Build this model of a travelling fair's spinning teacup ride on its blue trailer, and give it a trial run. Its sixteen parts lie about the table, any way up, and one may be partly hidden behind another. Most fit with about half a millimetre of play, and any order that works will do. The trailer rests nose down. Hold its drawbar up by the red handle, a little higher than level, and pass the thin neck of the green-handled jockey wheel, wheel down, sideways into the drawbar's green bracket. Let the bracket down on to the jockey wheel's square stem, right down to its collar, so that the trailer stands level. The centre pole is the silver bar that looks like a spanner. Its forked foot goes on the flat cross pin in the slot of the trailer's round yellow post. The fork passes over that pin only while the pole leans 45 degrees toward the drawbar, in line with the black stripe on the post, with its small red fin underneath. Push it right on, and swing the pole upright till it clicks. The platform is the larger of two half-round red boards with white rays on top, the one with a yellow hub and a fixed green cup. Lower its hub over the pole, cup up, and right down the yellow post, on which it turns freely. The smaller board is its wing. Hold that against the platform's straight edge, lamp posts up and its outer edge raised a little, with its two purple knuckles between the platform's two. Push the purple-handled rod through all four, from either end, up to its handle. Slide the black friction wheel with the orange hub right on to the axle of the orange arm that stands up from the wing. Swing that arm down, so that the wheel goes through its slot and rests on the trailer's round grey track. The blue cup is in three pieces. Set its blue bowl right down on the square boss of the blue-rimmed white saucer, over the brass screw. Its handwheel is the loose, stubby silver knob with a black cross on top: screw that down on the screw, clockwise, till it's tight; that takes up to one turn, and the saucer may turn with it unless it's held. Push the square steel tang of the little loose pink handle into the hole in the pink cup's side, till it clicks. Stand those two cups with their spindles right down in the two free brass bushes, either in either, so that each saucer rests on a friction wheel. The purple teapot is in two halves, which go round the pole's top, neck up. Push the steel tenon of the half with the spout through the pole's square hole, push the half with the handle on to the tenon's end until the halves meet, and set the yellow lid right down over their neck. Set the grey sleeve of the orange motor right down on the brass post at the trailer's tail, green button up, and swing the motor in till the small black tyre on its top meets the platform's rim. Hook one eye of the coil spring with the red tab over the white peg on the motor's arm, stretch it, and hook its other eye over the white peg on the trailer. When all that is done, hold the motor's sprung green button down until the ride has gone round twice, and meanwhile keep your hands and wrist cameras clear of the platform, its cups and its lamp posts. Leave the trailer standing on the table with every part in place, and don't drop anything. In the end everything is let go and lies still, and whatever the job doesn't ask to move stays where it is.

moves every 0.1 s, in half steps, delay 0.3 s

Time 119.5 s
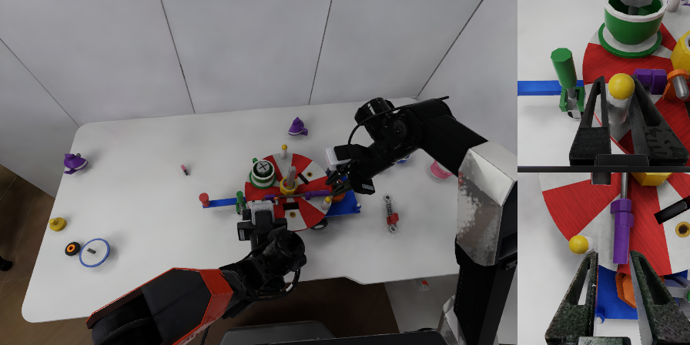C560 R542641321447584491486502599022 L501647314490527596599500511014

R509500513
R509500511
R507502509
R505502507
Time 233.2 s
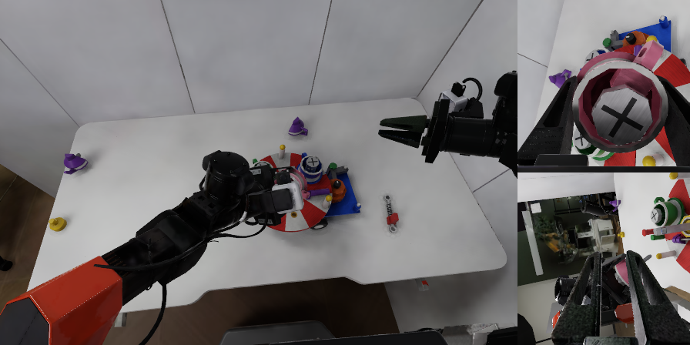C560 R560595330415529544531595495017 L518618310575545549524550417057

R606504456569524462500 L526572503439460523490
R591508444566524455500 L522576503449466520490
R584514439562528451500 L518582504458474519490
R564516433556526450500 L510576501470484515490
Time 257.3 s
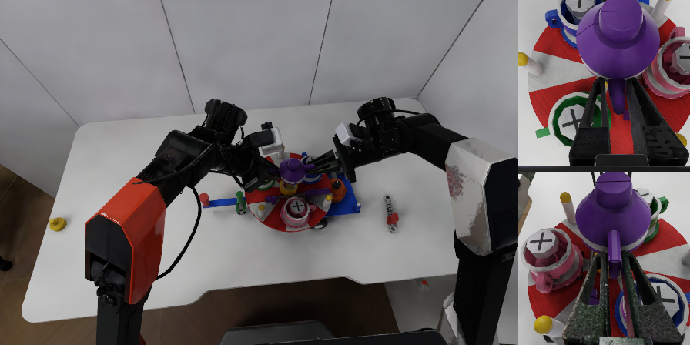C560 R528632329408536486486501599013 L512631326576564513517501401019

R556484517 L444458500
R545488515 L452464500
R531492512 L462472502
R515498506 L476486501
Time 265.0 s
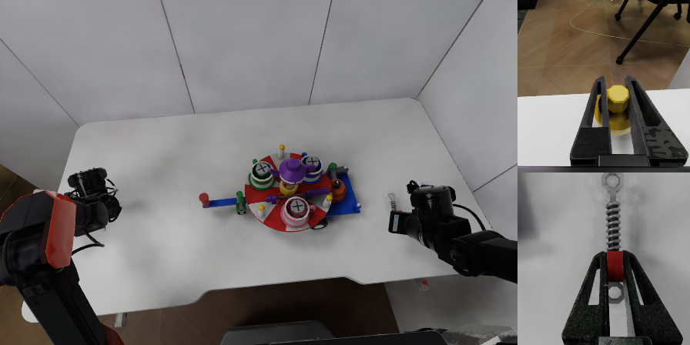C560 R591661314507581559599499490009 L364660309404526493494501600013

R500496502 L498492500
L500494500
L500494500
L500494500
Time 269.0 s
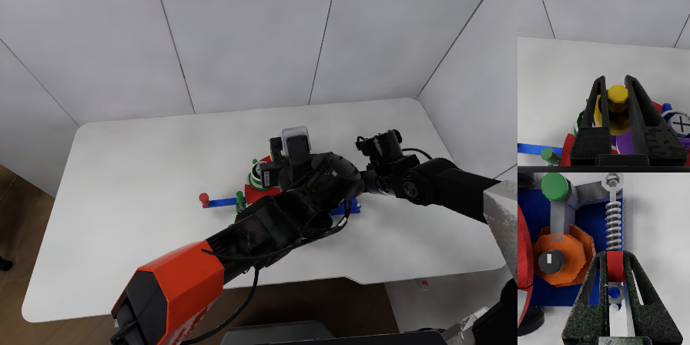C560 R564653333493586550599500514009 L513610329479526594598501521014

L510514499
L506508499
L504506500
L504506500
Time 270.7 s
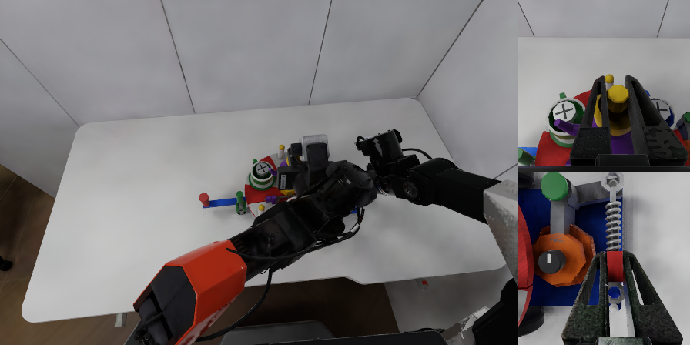C560 R564653333493586550599500514009 L520615330485526595599503515014

L496510502
L496512502
L498506502
hold
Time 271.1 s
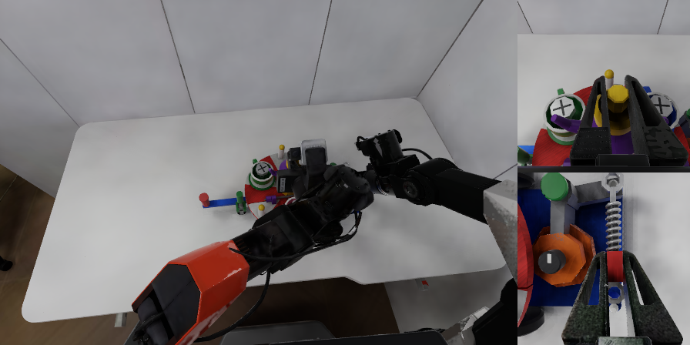C560 R564653333493586550599500514009 L520618330485526595599503515014

hold
hold
hold
L498500500500500500514
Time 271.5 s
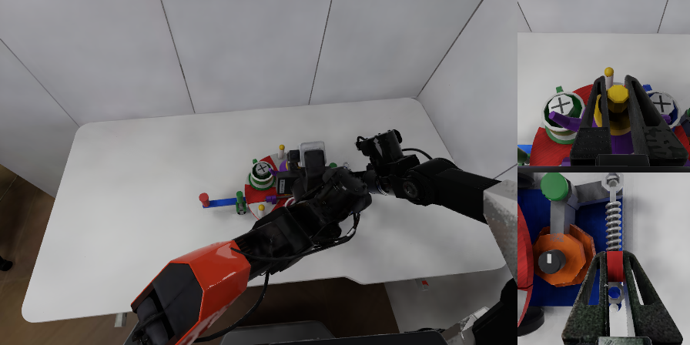C560 R564653333493586550599500514009 L520619330485526596599502515014

L498500500500500500511
L500500500500500500509
hold
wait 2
L502494484
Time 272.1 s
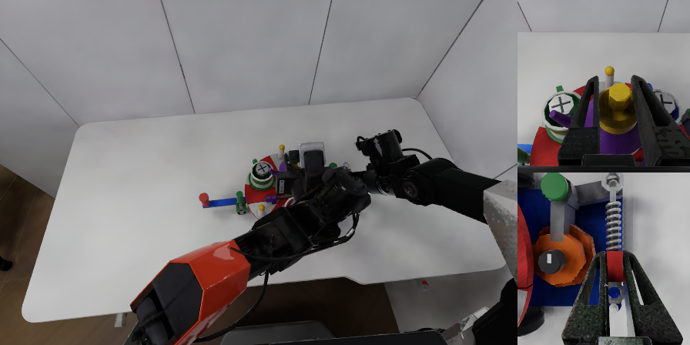C560 R564653333493586550599500514009 L520620330485526595599502515024

L506490468
L507484453
L513482441
L512484451
L510486465
L504492480
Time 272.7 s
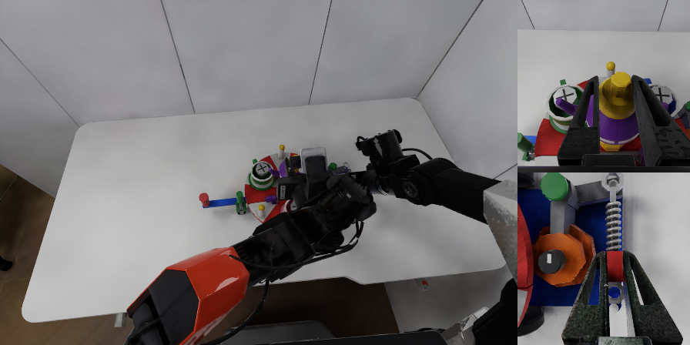C560 R564653333493586550599500514009 L520618325484526595599502516024

L501496490
L500496496
hold
hold
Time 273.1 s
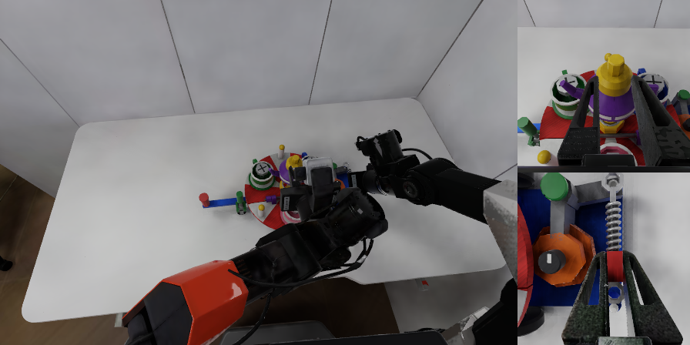C560 R564653333493586550599500514009 L522617320486526596599502515024

hold
hold
hold
hold
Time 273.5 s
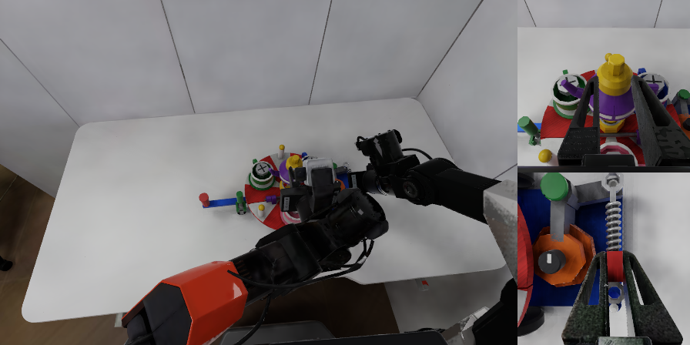C560 R564653333493586550599500514009 L522616319485526595599502515024

R502504500
R502506500502502500491
R500512500
R500514500
R498512500
R500512500
R500514500
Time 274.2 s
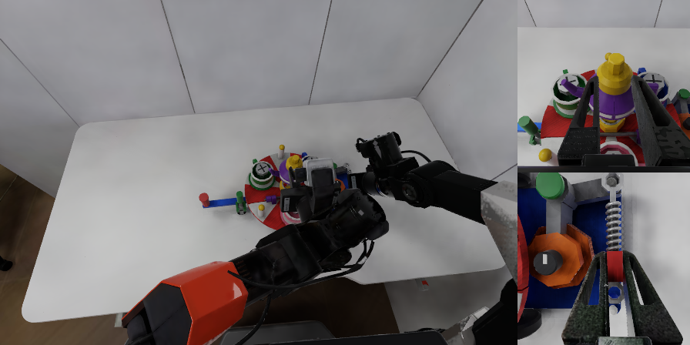C560 R564654333493586550599500513009 L522616319485526595599502515024

R500512500
R500506500
hold
hold
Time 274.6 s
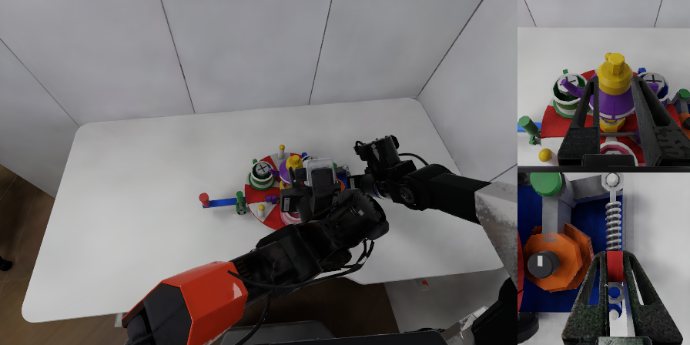C560 R564656333493586551599500513009 L522616319485526595599502515024

hold
R502502498
R502500496496500502491
R502500486
R501500478
R502502480
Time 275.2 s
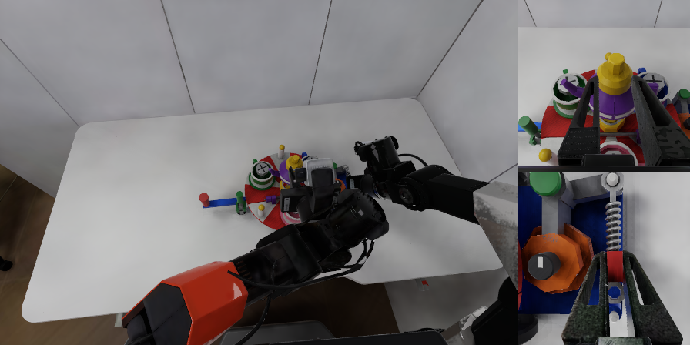C560 R564657333493586551599500513009 L522616319485526595599502515024

R502500482
R502500482
R502500480
R503500478
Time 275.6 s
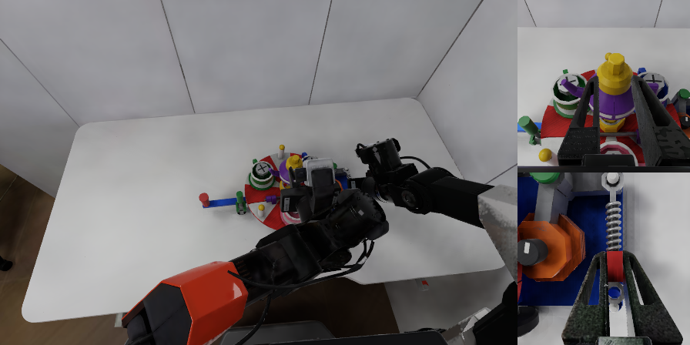C560 R565656331493586550599501513009 L522616319485526595599502515024

R503500478500500500491
R502502482
R502502484
R501502490
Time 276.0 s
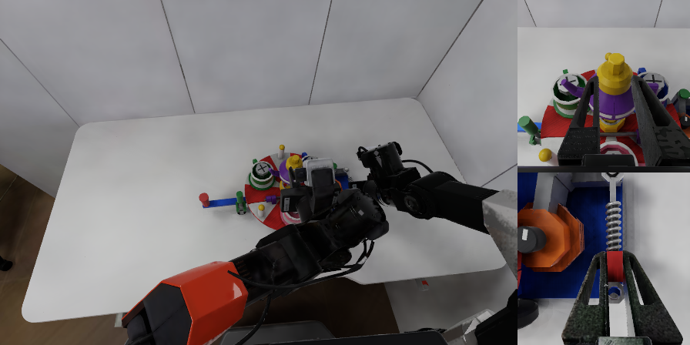C560 R565656329493586550599501513009 L522616319485526595599502515024

R501502492
R501502492
R501502492
R501502492
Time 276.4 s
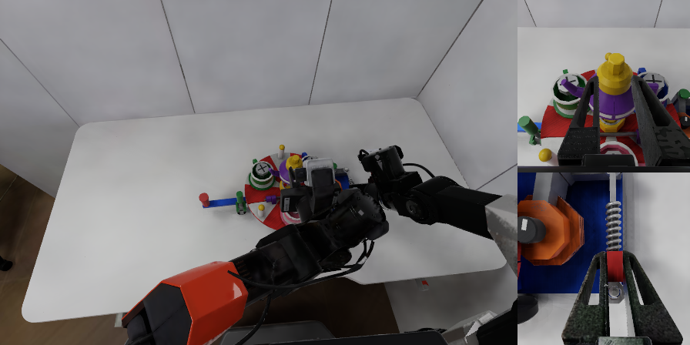C560 R565656328493586551599501512009 L522616319485526595599502515024

R501502494
R500502496
hold
hold
hold
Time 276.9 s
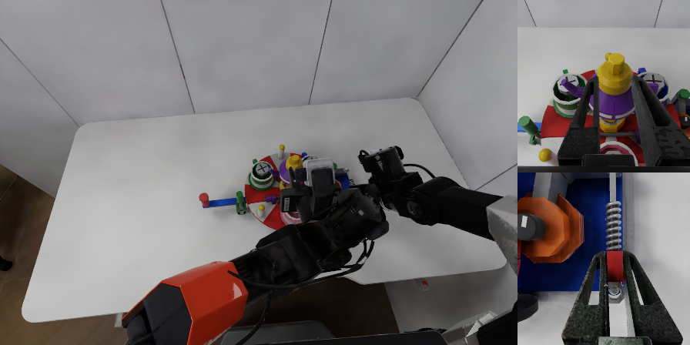C560 R565656327493586551599501512009 L522616319485526595599502515024

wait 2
R500502500502500498491
R498506500
R498508500508500499491
R500508498510500501491
R500508496510500501491
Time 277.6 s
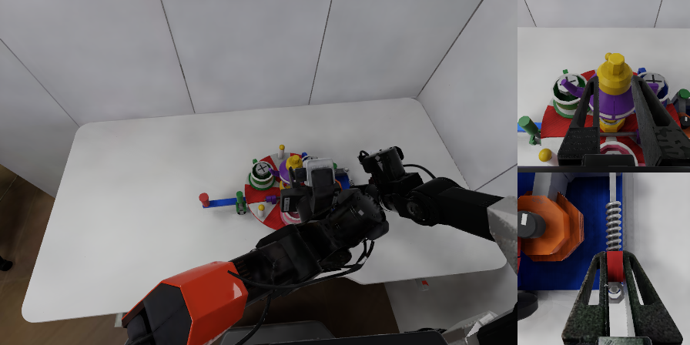C560 R565656327493586551599500512009 L522616319485526595599502515024

R500508498510500501491
R500508498510500501491
R500508498508500501491
R500504498
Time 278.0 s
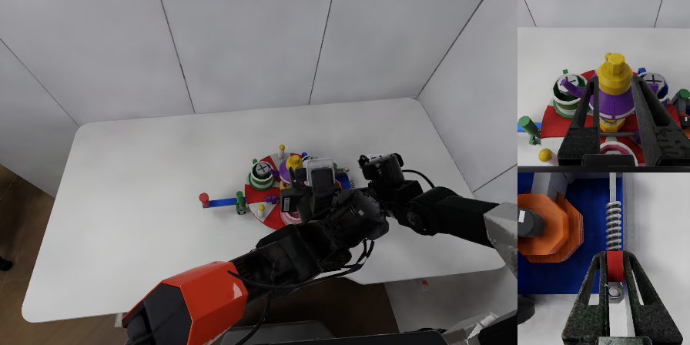C560 R565657327493582556599500512009 L522616319485526595599502515024

hold
hold
hold
R499502506502502500491
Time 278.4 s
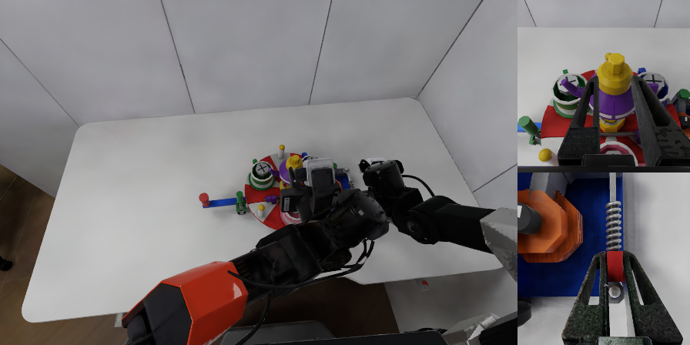C560 R565658326493580560599500512009 L522616319485526595599502515024

R501502512
R503502510
R503500508
R501500506
R501500506
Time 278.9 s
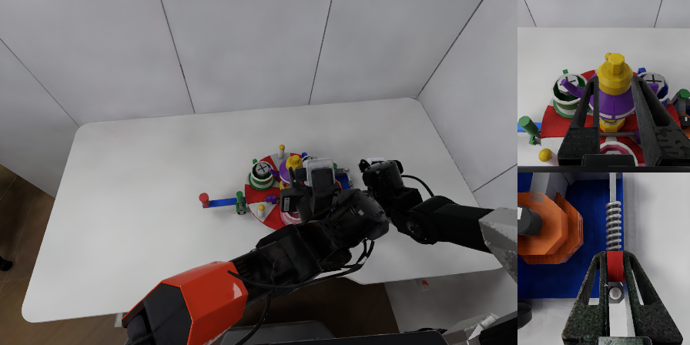C560 R565658327493580560599500512009 L522616319485526595599502515024

R501502506
R501502506
R500500504
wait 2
R500500502500500500514
R500500500500500500511
R499486490502500500509
R500472482
R501456472
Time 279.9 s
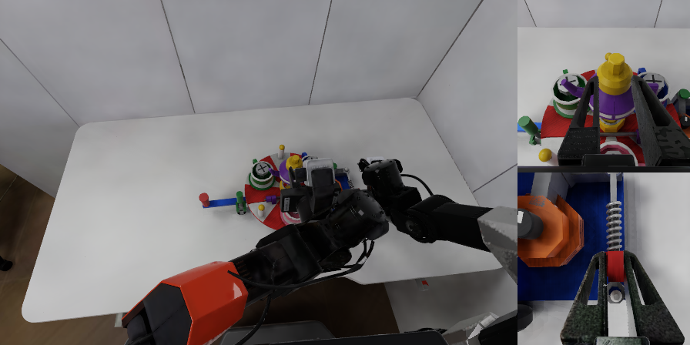C560 R565659327492580560599501512015 L522616319485526595599502515024

R499440474506500503500
R498446482506498503500
R499458492508500503500
R498474500508500503500
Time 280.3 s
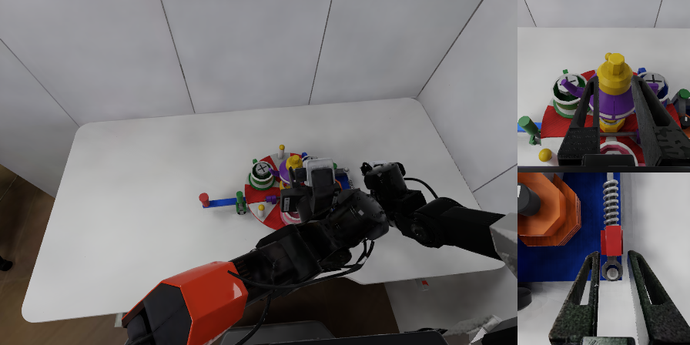C560 R566656322494582557599499512019 L522616319485526595599502515024

R498484502
R498486504
R496486504
R495486506
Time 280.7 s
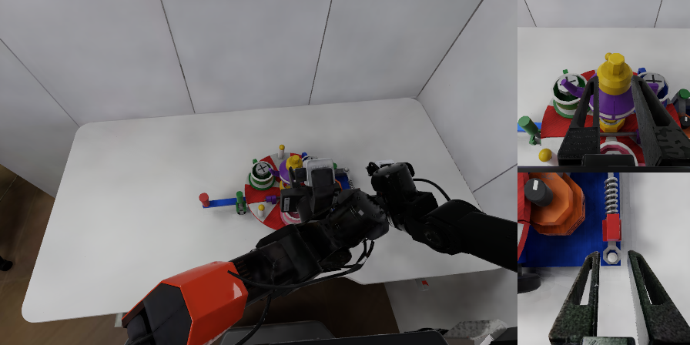C560 R566652320493581558599500512019 L522616319485526595599502515024

R497486506
R497488506
R500492504
R500496502
hold
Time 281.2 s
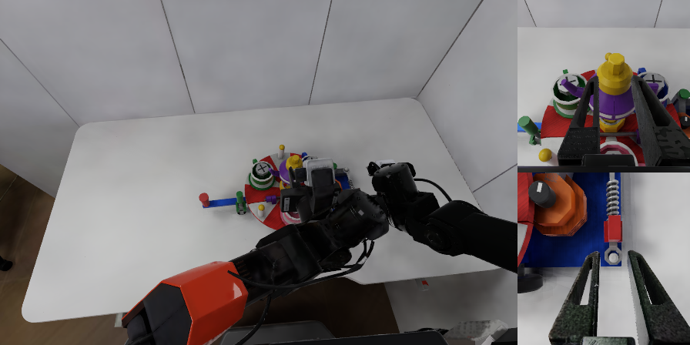C560 R566651320493580559599500512019 L522616319485526595599502515024

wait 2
R493494507494490499480 L488502499502502500500
R484488514490480499480 L478502497502506498500
R471476529484458500491 L445498488504514496500
R460472536480440502500 L418488480507518495500
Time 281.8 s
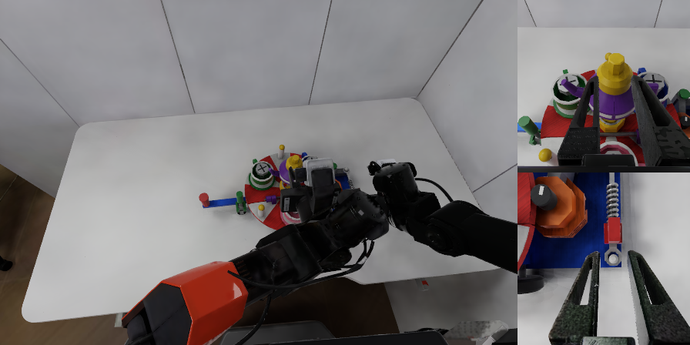C560 R565650320492580559599500514014 L521617319486525596599502514024

R459474544483434508500 L383480470509522491500
R463486544486434515500 L367470467514526487500
R470496547494436521500 L353468463516526488500
R476498548499436526500 L347468462516526488500
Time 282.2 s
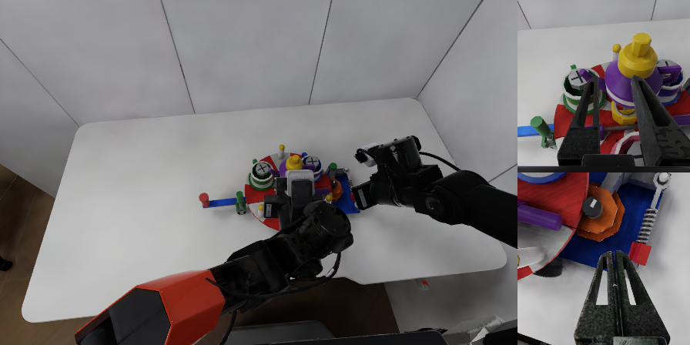C560 R557645324472585544588504548000 L513621316497524597600504502024

R486496549508440533500 L345468462517524488500
R492494553514446538500 L343470462517522490500
R506504555521454541500 L349474463517520490500
R512514554525460543500 L351474465517516490500
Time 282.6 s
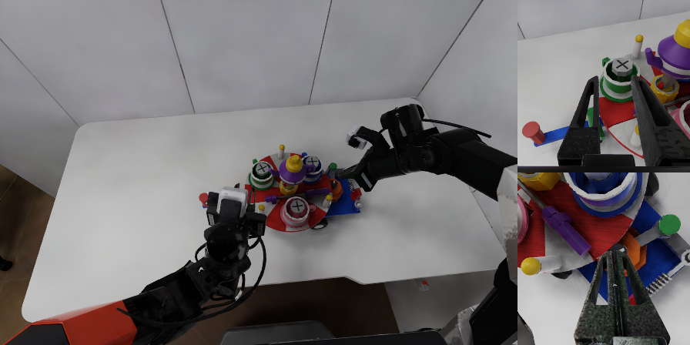C560 R549642332441578522552515584000 L492620310521519596598500479024

R521538545522472539500 L363478470517510494500
R524554537518480532500 L368482475517506496500
R518550520512490519500 L378488478513506495500
R513542512503496510500 L381494482510506497500
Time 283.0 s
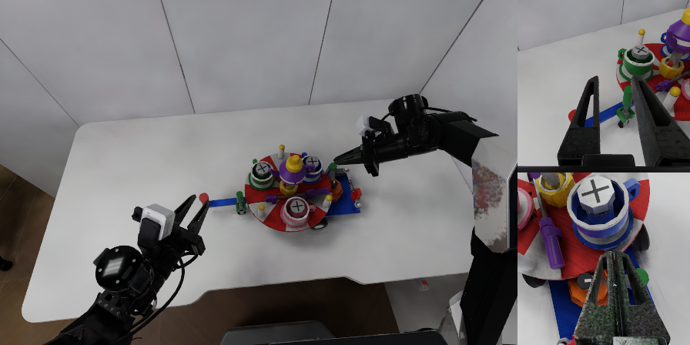C560 R548641341416554509515508599000 L470619302543510589590497457024

R506518503 L391498483508504499500
R504508500 L401502487506502499500
R504502500 L420508493
L442512499498492500500
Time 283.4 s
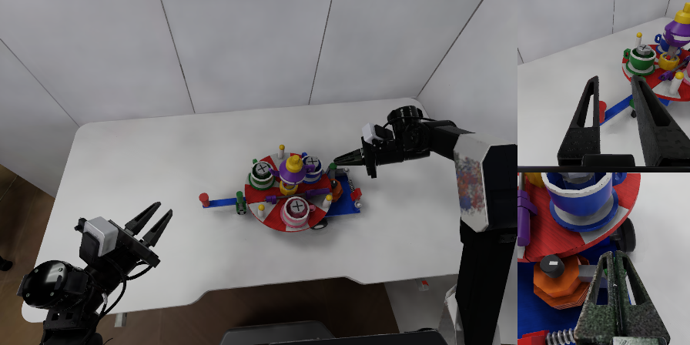C560 R551648345410543505506501600000 L455616297555502583583499445024

L472508499
L486506502
L496504502
hold
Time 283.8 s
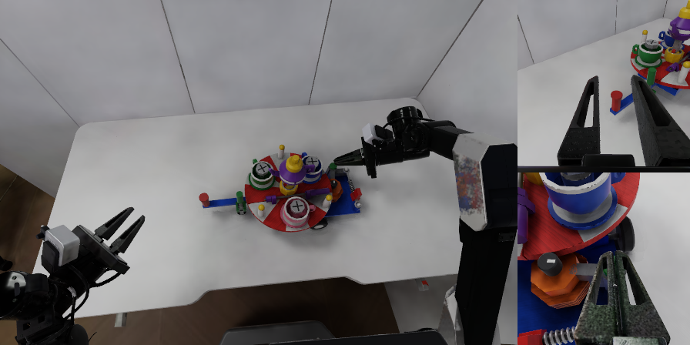C560 R551649345410542505506501600000 L444617295557500582582500443024

hold
hold
hold
hold
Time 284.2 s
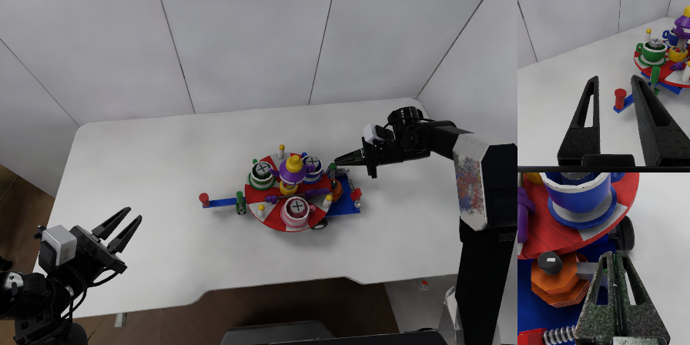C560 R551649345410542505506501600000 L442617295556500583583500444024

R500506500
R500510500
R502512500
R502514500502502498500
R500514500
R496516498
R496512498
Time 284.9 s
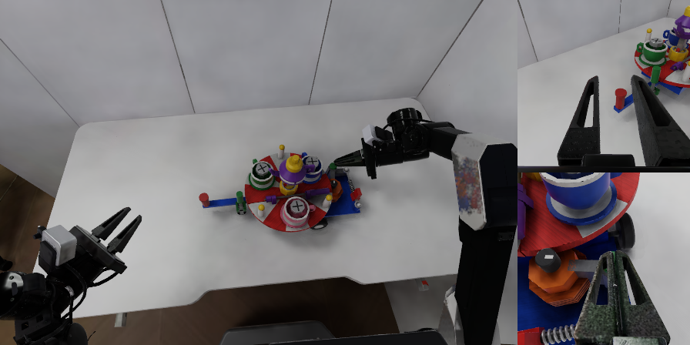C560 R552650345410542505506501600000 L442617295556500583583500444024

R496514498498498500500
R498518498
R498520498
R498514498
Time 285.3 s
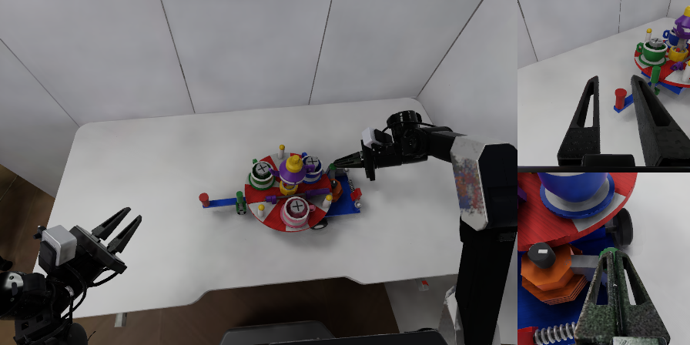C560 R552652345410542507507499600000 L442617295556500583583500444024

R500514498
R500514498
R500514498
R500514498
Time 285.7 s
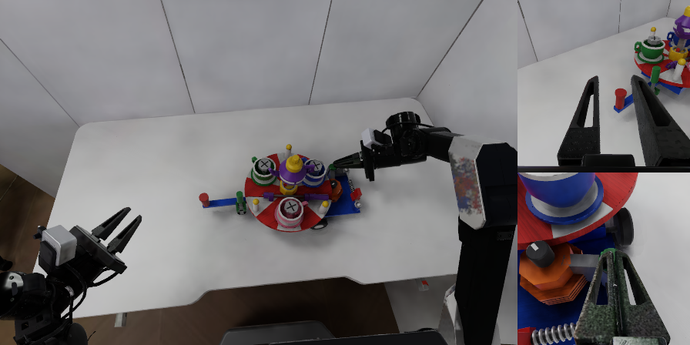C560 R552653345409541506507500600000 L442617295556500583583500444024

R500514498
R500512498
R500512498
R500512498
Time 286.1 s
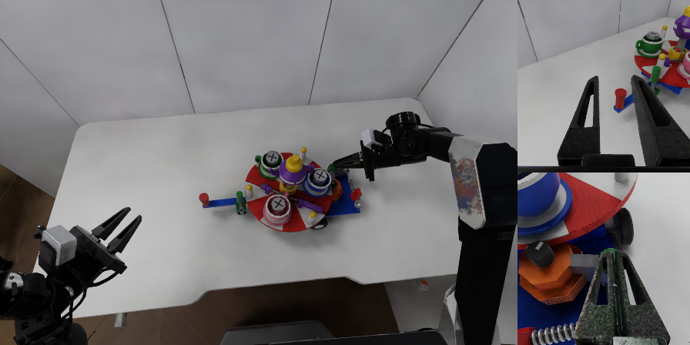C560 R551653345409541506507499600000 L442617295556500583583500444024

R500512498
R500512498
R500512498
R500512498
